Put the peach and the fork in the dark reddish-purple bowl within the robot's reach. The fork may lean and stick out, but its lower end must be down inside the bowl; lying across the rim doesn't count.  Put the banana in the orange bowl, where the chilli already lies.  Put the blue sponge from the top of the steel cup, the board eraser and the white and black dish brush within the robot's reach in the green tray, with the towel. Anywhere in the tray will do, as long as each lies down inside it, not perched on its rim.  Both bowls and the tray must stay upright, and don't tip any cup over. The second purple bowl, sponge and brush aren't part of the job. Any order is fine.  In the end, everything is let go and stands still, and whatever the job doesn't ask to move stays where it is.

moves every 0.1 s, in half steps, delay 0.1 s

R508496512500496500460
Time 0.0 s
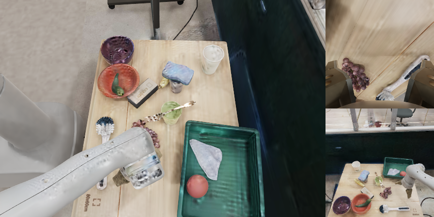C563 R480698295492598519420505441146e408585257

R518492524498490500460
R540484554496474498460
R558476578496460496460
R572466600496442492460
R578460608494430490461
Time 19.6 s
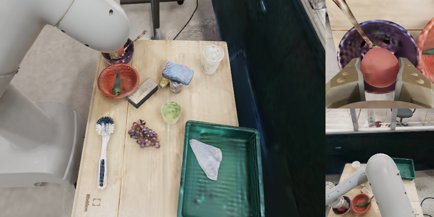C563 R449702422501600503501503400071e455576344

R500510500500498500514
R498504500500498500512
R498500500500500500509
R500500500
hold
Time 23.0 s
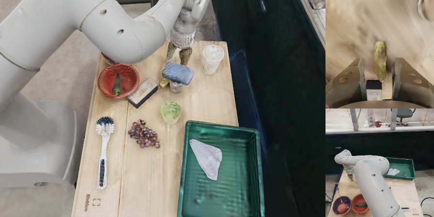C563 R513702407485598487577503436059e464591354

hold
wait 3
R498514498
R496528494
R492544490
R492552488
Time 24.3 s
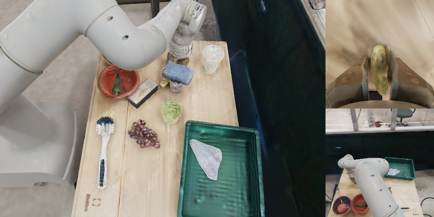C563 R512714405484598487576504435038e465596354

R498498500500500500469
R498498500500500500469
R498498500500500500469
hold
hold
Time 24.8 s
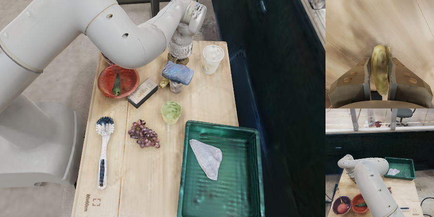C563 R512714405484598487576504436031e465595355

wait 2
R492496512
R486490522
R476472536
R470456544
R476430530
R482414512
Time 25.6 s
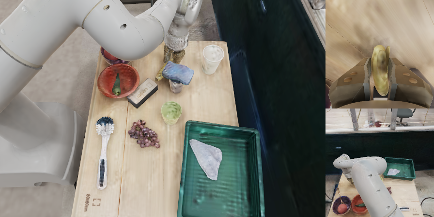C563 R507707411484598486576503435031e463590356

R458422492504494496490
R430440480506490496490
R410444468516468490490e448402410
R400446466528446484490e432396384
R400440460532438486490
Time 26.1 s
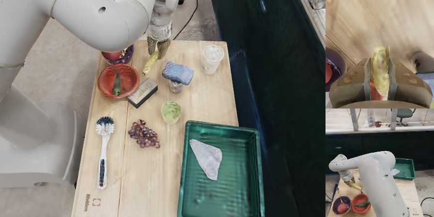C563 R490692409491599493587505451031e454572343

R406440462534438490490
R406458462536440494490
R400476458534444496490
R418498462524462500490
R440510470516476502490
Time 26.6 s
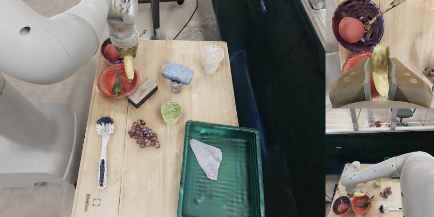C563 R463682402493598520600505506031e437558314

R468520486508486502490
R488528492502494502490
R496520500
R498510498e506512492
Re502508492
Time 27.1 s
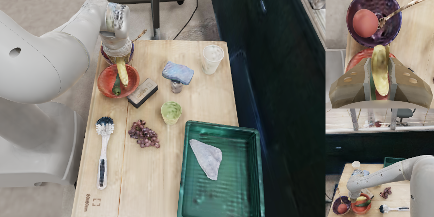C563 R457686399490596525598506516031e435559308

hold
hold
hold
R500516502
R500532500
R498552498
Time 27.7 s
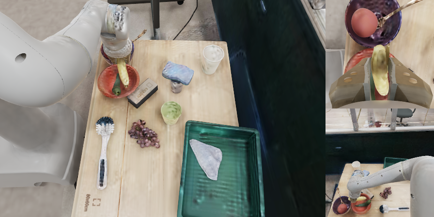C563 R457688400490596525599506516031e437561308

R498562498
R496550498
R494532498
R498516498500500500514
R498508498500500500513
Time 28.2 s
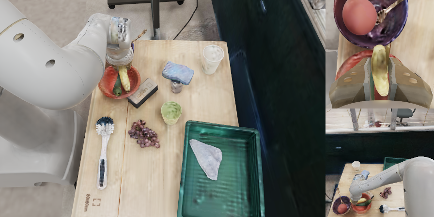C563 R457698400490596525599506516031e442566310

R500504496500500500510
R500502498
R500502496
R500502496
R498502498
R500502498
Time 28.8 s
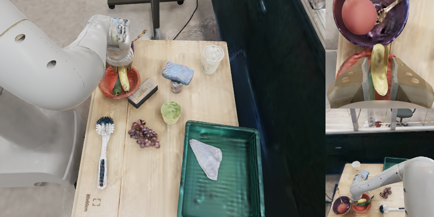C563 R457699400490596525599506516042e442566310

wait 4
R500484496
R502470494
R504436494
R504412494
R528416494498518498540
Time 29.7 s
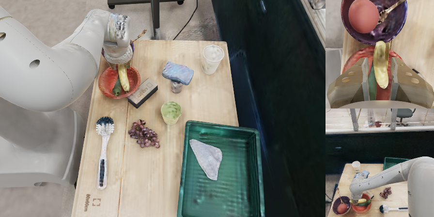C563 R457691398489596525598507516042e438563307

R548432492496536498540
R568454488494556498530
R580472486492572498511
R576480486490574500500
R568480490490572500500
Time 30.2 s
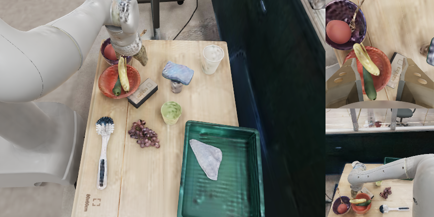C563 R473679394501598522594506467087e432556307

R564478492490574502500
R562478492492574504500e520506526
R560478494494574506500e524512526
R560484492494576508500
R562486492494576508500
